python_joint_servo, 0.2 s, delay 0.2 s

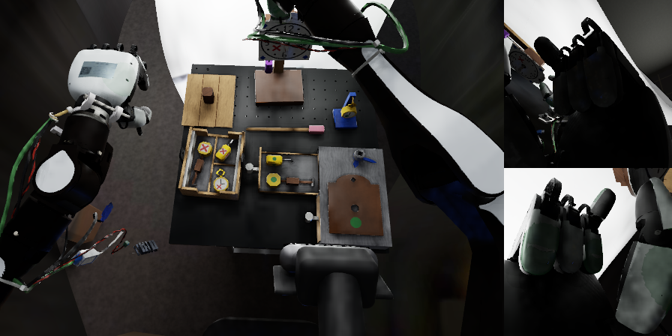R joints 12 -121 125 -39 -45 -39, 629 59 296, 4 28 -96, -99 -11 -7, 24, tips 41 96 68, 43 50 76, 23 76 1, 39 72 -12, 53 71 -26. L joints -2 -19 38 86 24 -23, 445 299 251, 37 -54 -75, 92 10 38, 29, tips 33 -100 76, 36 -49 83, 15 -76 10, 30 -76 -4, 44 -76 -15. Camera 114 81 784, 36 2 -93, 6 -100 0
right.servo_j([0.208, -2.116, 2.174, -0.688, -0.793, -0.675])
right.gripper.move(0.024)
right.move_thumb(0.041, 0.096, 0.068)
right.move_index(0.043, 0.050, 0.076)
right.move_middle(0.023, 0.076, 0.001)
right.move_ring(0.039, 0.072, -0.012)
right.move_little(0.053, 0.071, -0.026)
left.servo_j([-0.037, -0.326, 0.664, 1.501, 0.417, -0.399])
left.gripper.move(0.029)
left.move_thumb(0.033, -0.100, 0.076)
left.move_index(0.036, -0.049, 0.083)
left.move_middle(0.015, -0.076, 0.010)
left.move_ring(0.030, -0.076, -0.004)
left.move_little(0.044, -0.076, -0.015)

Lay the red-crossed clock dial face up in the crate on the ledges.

right.servo_j([0.176, -2.095, 2.130, -0.709, -0.769, -0.626])
right.gripper.move(0.030)
right.move_little(0.053, 0.071, -0.025)
left.servo_j([-0.039, -0.326, 0.664, 1.499, 0.417, -0.397])
left.gripper.move(0.034)
left.move_thumb(0.033, -0.099, 0.075)
